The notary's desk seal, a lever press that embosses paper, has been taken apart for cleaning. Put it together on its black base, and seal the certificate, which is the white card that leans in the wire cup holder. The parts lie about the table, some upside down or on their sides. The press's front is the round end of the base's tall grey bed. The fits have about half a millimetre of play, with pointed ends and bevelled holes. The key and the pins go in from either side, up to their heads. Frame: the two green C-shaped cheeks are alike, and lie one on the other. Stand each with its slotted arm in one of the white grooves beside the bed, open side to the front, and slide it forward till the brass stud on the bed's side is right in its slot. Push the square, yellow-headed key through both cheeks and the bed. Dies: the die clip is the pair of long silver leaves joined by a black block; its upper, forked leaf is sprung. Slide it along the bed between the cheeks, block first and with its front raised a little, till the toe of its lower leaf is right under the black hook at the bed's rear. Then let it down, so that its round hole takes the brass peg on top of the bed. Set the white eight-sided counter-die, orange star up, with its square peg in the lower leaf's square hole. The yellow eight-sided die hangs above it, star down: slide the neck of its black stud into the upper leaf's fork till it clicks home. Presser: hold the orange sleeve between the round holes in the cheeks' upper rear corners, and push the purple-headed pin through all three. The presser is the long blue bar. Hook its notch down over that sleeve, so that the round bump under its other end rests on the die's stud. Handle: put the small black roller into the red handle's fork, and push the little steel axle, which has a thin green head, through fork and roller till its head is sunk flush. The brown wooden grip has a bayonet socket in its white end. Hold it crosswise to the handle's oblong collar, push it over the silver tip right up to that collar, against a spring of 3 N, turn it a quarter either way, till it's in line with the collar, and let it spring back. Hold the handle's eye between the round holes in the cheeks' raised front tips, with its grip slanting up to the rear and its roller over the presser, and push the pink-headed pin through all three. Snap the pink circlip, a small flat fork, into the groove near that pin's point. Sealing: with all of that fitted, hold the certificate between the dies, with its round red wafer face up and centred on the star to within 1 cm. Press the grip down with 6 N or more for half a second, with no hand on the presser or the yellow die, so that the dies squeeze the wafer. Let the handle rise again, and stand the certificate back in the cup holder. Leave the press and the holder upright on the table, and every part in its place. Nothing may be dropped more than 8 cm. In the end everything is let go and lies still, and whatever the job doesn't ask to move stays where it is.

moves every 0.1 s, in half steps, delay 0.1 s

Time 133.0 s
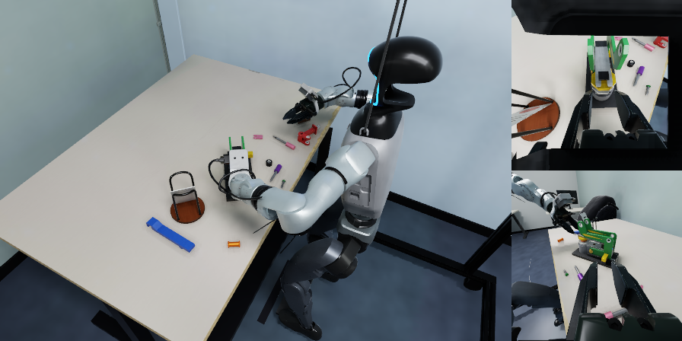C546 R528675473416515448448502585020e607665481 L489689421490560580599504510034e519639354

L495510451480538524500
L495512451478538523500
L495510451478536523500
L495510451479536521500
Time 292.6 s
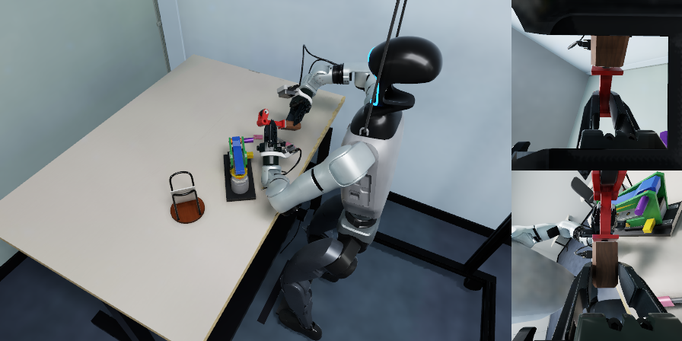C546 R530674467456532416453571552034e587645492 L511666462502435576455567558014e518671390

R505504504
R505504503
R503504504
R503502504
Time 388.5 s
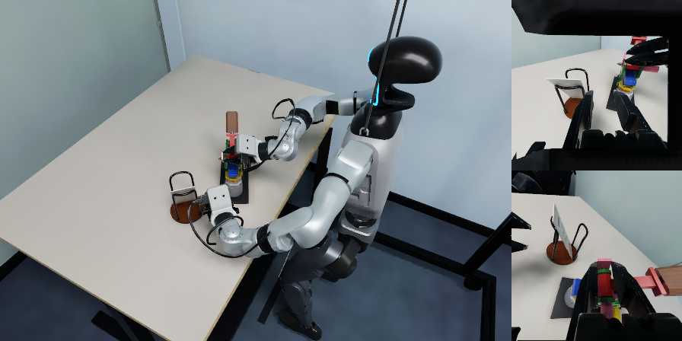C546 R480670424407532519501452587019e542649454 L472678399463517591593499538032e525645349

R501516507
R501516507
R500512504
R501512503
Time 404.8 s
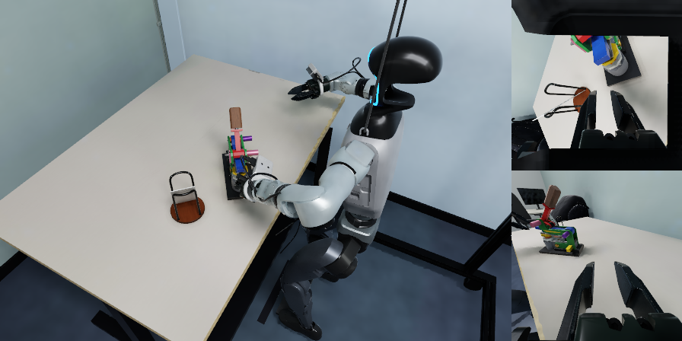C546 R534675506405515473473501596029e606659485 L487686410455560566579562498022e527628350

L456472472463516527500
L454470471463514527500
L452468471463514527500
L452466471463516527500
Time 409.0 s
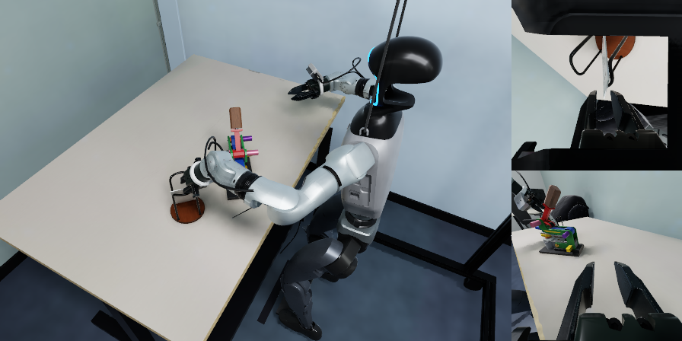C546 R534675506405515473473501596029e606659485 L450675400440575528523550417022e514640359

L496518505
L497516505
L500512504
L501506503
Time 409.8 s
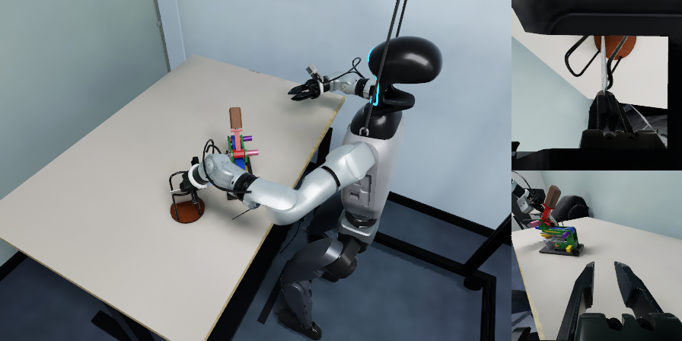C546 R534675506405515473473501596029e606659485 L449677400439575528524550417002e514641360

L504504502
L504504502
L502504501
L502504501
hold
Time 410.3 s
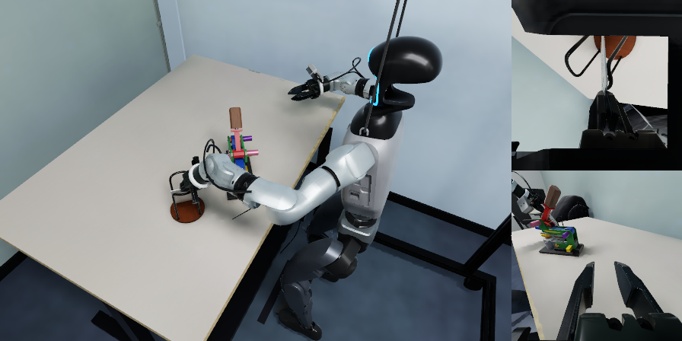C546 R534675506405515473473501596029e606658485 L449677400439575528524550417002e514641360

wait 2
R485482480512496499472 L499492502495500497499
R471466459524492496472 L497482505491500496499
R472468460522492495484 L498482504492500498499
R470468457525492494500 L498476504484498497499
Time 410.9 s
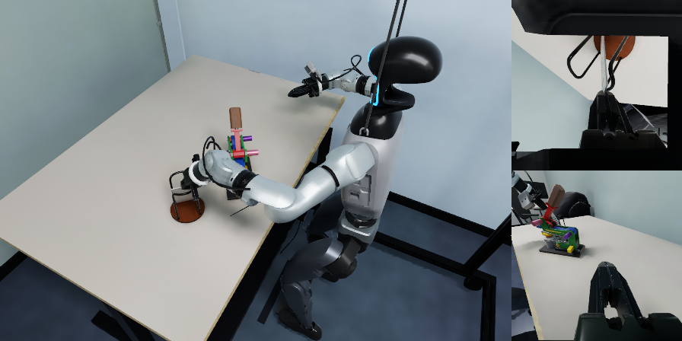C546 R531671502406519471470494595000e606655486 L449676401441577526523547415002e513641362

R467468453530492492500 L501472507476496495499
R471470459528492493500 L499472506478496496499
R472476460525492494500 L529488505486496498499
R472484465523494493500 L554494508494496499499
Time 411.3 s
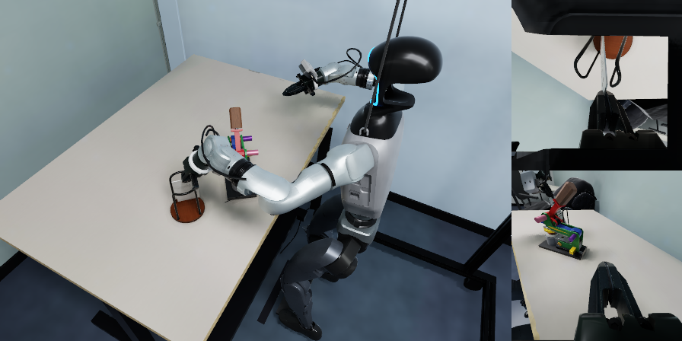C546 R526665495408526470465480592000e606650487 L450673403443581517525536410002e511640365

R471484459526494492500 L576490523
R482494474519496493500 L551482522505500504499
R478494467522496491500 L552482512515500510498
R470486461528494491500 L561484502524500516498
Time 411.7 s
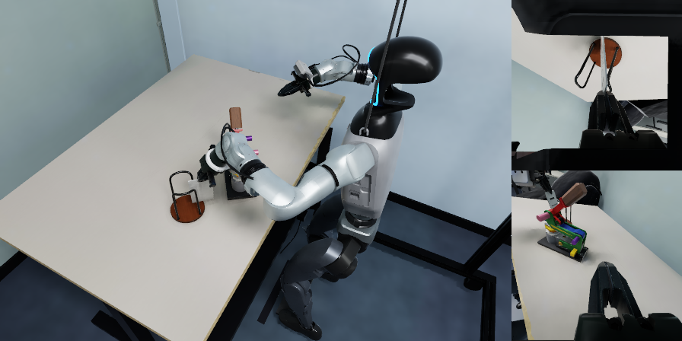C546 R522662489410533470460470587000e604647488 L461674405444581515525534409002e513639361

R473490463526494492500 L554484503522502515499
R473498463528494489500 L545480504529506518498
R466496455533494487500 L534480494538506523498
R457486442540492486500 L541486471541504526498
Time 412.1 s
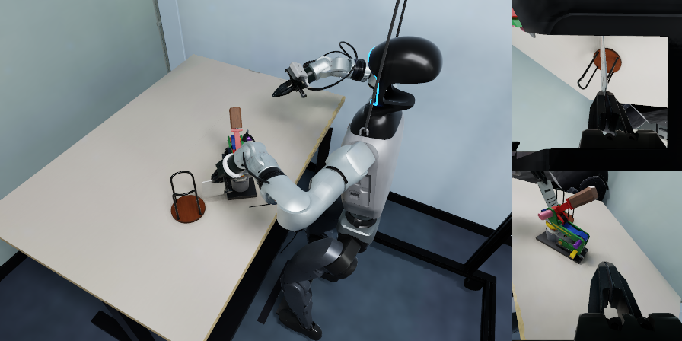C546 R516657481413540471455457578000e598645490 L470674403439575526521547414002e521634354

R458498444541494484500 L545486479548506529498
R461504452539494483500 L549496468545504526498
R463504458538496485500 L555510455541502522499
R472504471530498488500 L543514452528498516498
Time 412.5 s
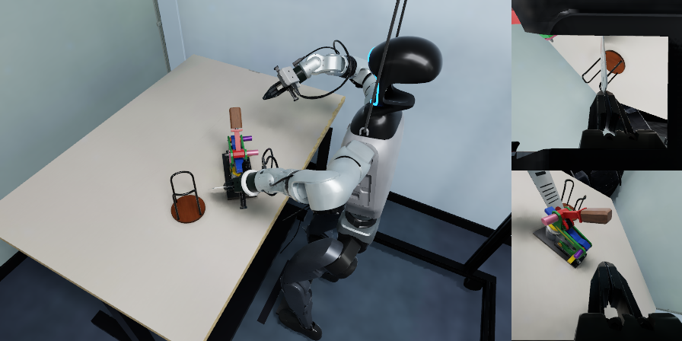C546 R508653469417551475446443562000e584642492 L479673398431556546509570429002e531619351

R473504474528498489500 L544520445524494516498
R471500473527498491500 L546520445521496517498
R467492467528496493500 L554526433521494517498
R476498484520500494500 L536516453513496510499
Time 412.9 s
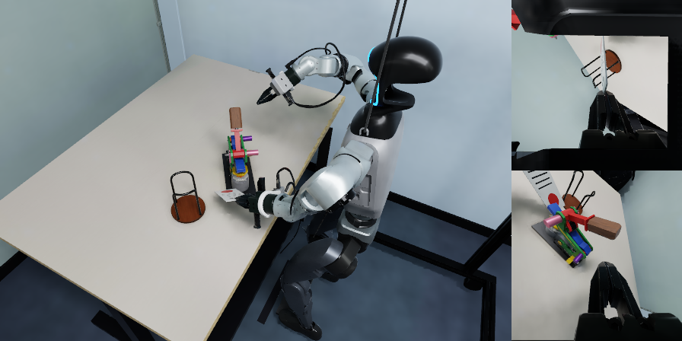C546 R504651462421559480440436549000e573637490 L487676390425540552504582443002e532618351

R475496483520498494500 L540518453515494511498
R468492474525498494500 L548520450518492513498
R464486465529496496500 L553528443519490511499
R460492463534496494500 L558526443521488512499
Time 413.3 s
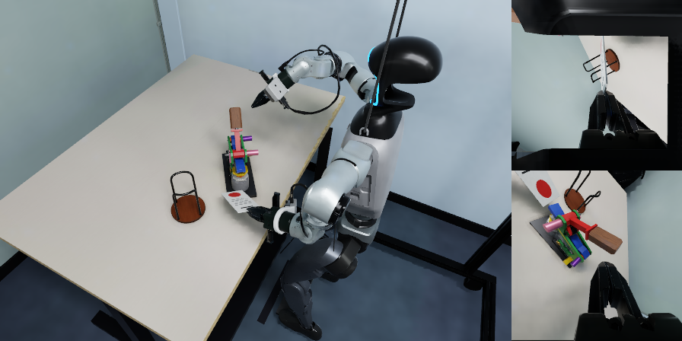C546 R500650456424564485436433537000e565632485 L495679383421526555499590455002e531626348

R455494461538494494500 L563528446526486515499
R465496472529496496500 L548524459516488508499
R463500476529498496500 L541518471520488509499
R458498467533496496500 L539514488527488513499
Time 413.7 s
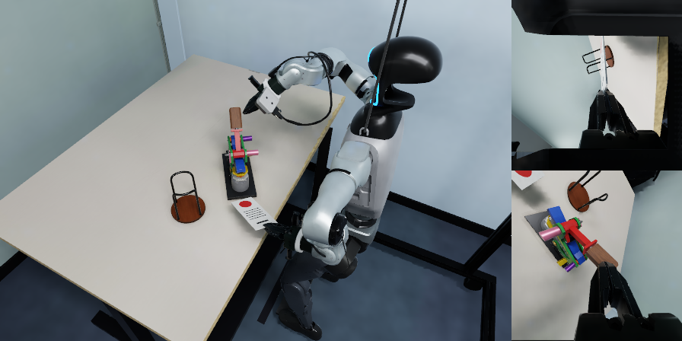C546 R494650449428569493431431522000e556626477 L504684376415514552497595469002e532639345

R460500472532494498500 L541524506540490510498
R470506508522500500500 L519514535544496514499
R482504520513502502500 L511520543535504501499
R488498506509500504500 L511524538523508493499e529532499
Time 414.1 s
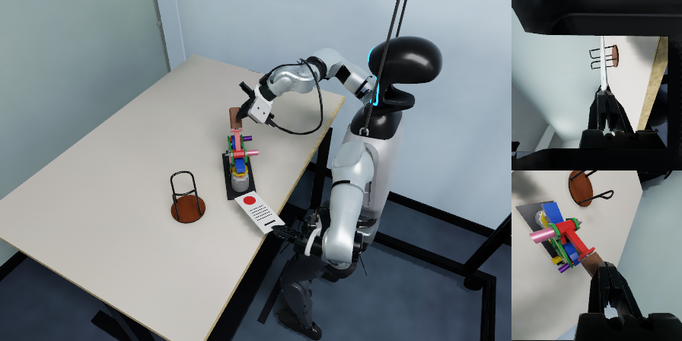C546 R489651445431572500428431510000e551623471 L510688377411497546492599492002e542650341

R493494501505500503500 L507522532514510489499e525518499
R493492501505500504500 L505516527512508493498
R493492501 L501510525509508495499
R493490501505502504500 L504510520505506494499
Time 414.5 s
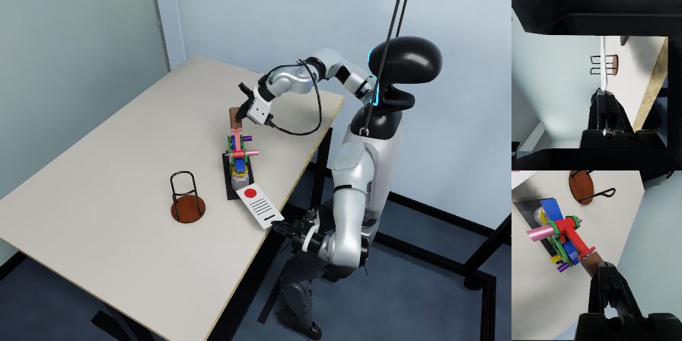C546 R489652445431572501428431509000e551623470 L509691383413494549495600503002e545654342

R495492502 L506510516503504495498
R495494502 L506510516501504494498e519508498
R497496501 L506508516501504494498e521508499
L501504516
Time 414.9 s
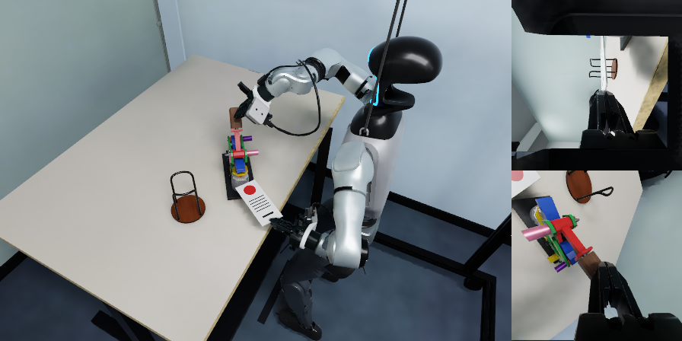C546 R488651446430571503429430508000e551623470 L509692385413494550497600506002e546656342

L503502512
L508504506
L510504502
L510504502
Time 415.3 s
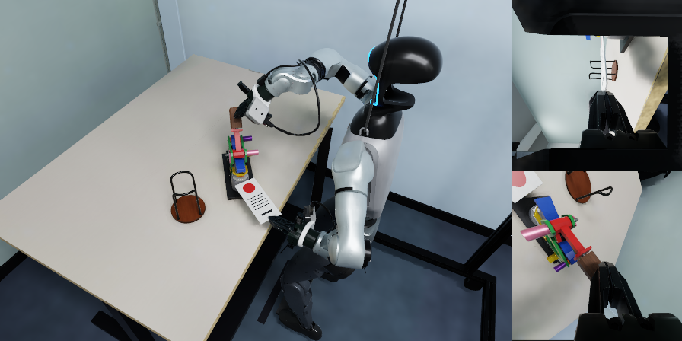C546 R488651446430571503429430508000e551622470 L508692387414494550496600506002e547657342

L510504502
L508504502
L506504501
hold
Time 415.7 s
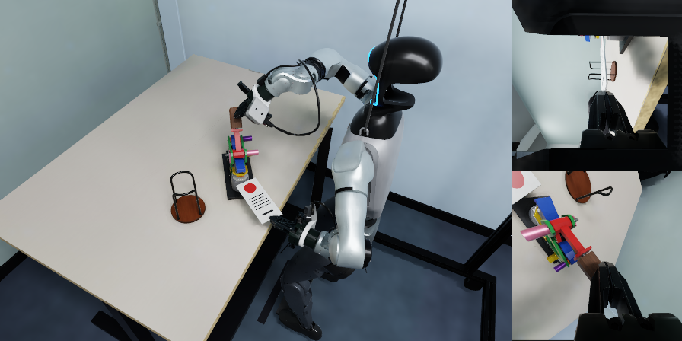C546 R488651446430571503429430508000e551622470 L508692387414495551497600506002e548657342

hold
hold
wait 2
L497500505
L495500511499502502498
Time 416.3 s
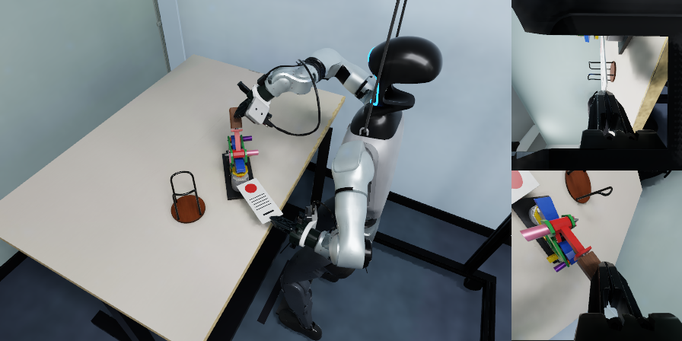C546 R488651446430571503429430508000e551622470 L509693387414495551498600505002e548657342

L491500518
L490498522
L487498523
L486498524
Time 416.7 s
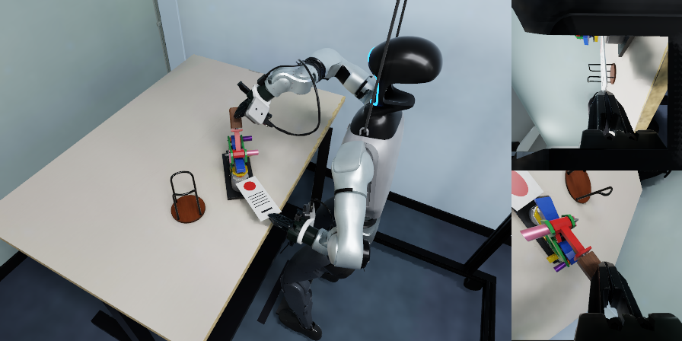C546 R488651446430571503429430508000e551622470 L507693390415495552497600505002e547659343

L486498524
L486498524
L485498526
L484498530
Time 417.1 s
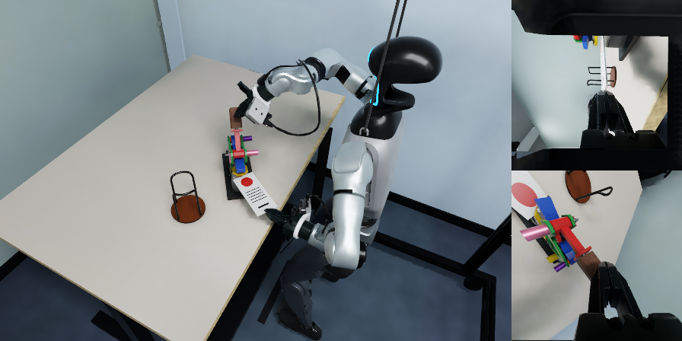C546 R488651446430571503429430508000e551622470 L505693394415495552498600505002e546661344

L483498532
L483496532
R500502504 L484496530
R500506509 L484496530
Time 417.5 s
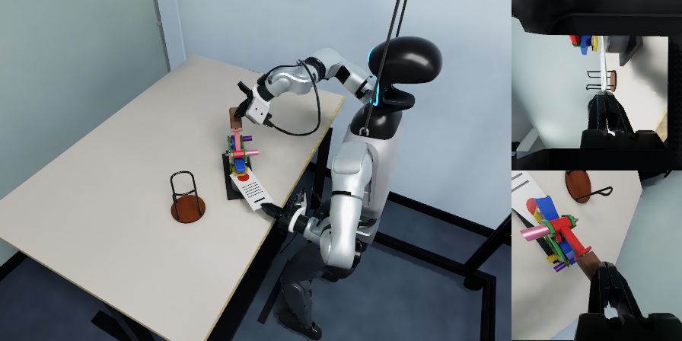C546 R488651446430571503429430508000e551622470 L503693400415496552498600505002e544665347

R498506513 L487498523
R499508517 L491500514
R497508516 L494504508
R497508516 L495504506
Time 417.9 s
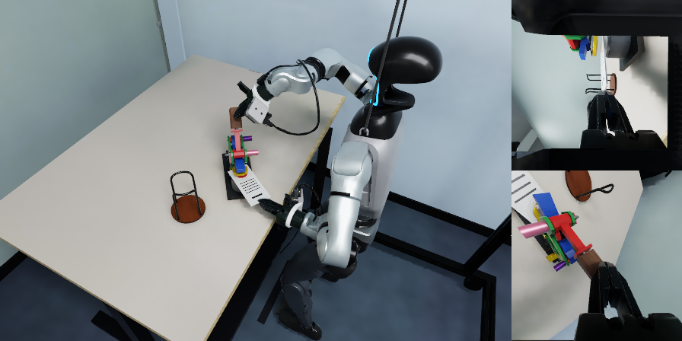C546 R488652447430571503429430508000e551623471 L501694403415496552498600505002e543667349

R498510519 L496502505
R496512522 L496500503
R497516525 L496500503
R496520522 L496500503
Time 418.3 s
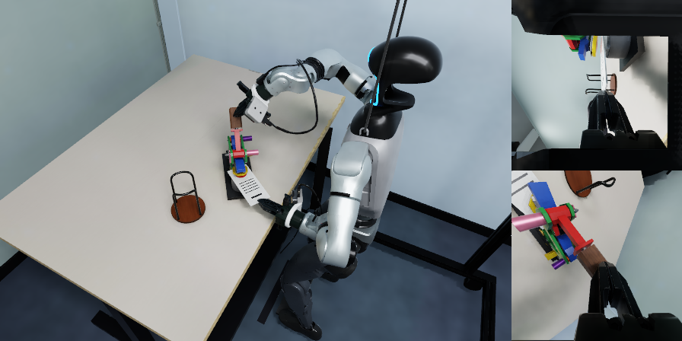C546 R488654450430571503429430508000e552624473 L501694403415495552497600505002e543668349

R497520525
R498520523
R499522521
R499524521502502501500
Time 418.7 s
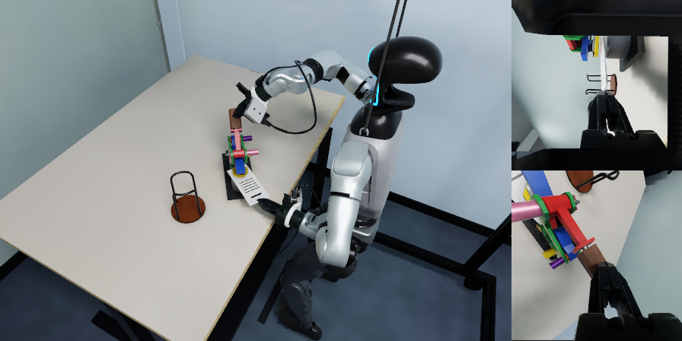C546 R487657453430571502429430507000e553627475 L500694404415495552497600505002e543668349

R499524520
R499524520
R501524516
R503522512
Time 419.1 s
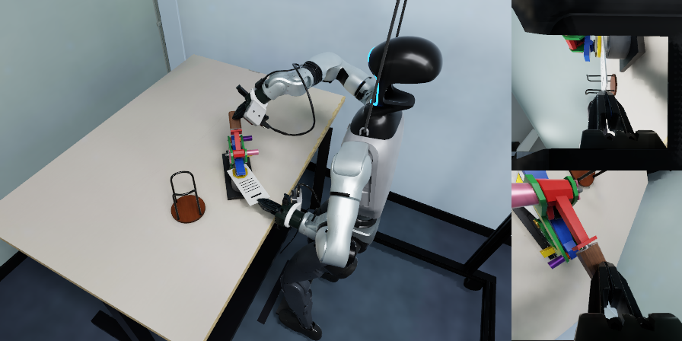C546 R486660456429571503430429507000e554629476 L500694404415495552497600505002e543668349

R506522512
R507524512
R509526513
R511530514498502495500
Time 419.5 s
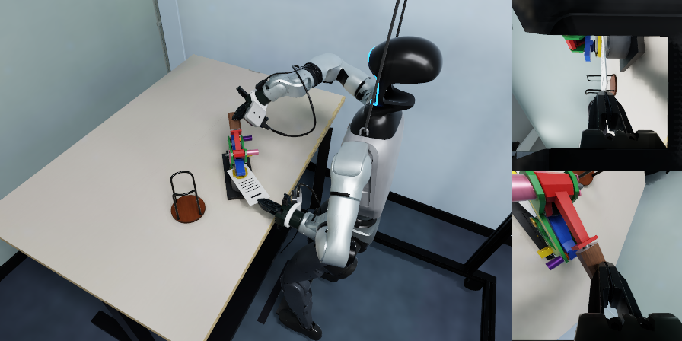C546 R486661456427569502432427506000e554630477 L500694404415495552497600505002e543668349

R512534517499504493500
R512534517499504493500
R512532517498506490500
R513532515499506488500
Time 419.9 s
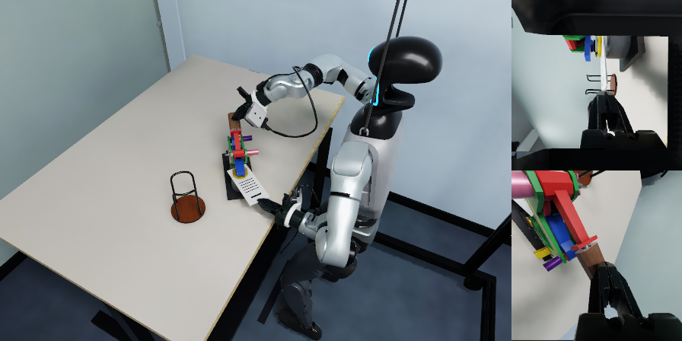C546 R486662456425566501434425505000e555631478 L500694404415495552497600505002e543668349

R513532515499506488500
R513532515499506488500
R513530515499506488500
R513530515497506488500
R513530515497506488500
R513530515499506488500
R513532515499508488500
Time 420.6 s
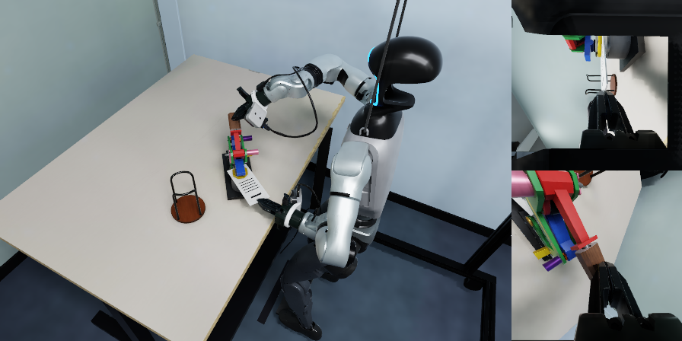C546 R486662456425566501434425504000e555631478 L500694404415495552497600505002e543668349

R513532515499508488500
R513530515497508488500
R513530515497506488500
R513530515497506488500
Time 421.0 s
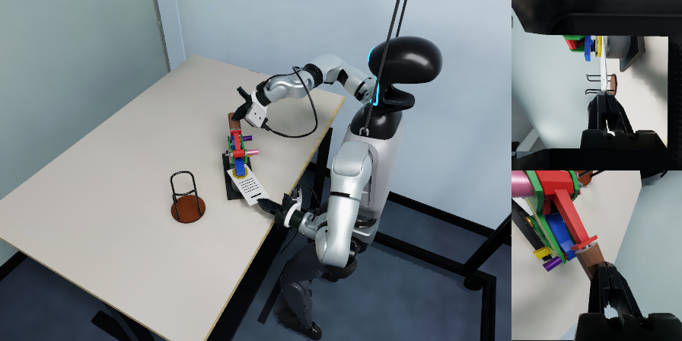C546 R486662457425566501434425504000e555631478 L500694404415495552497600505002e543668349

R513530515499506488500
R513530515499506488500
R513530515499506488500
R514534518499506488500
R514540518498506490500
R514538518496506489500
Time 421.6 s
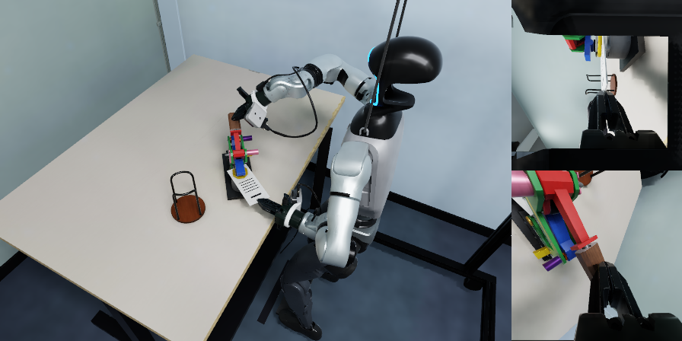C546 R486662457425566501434425504000e555631478 L500694404415495552497600505002e543668349

R515536516497508488500
R516538517498508486500
R516538518498508486500
R516536517498508486500
R516536517498508486500
R516536517498508486500
R516534517496508485500
R515534516495508487500
R515536516498508486500
R516536517498508486500
R516536517498508486500
R516534517497508488500
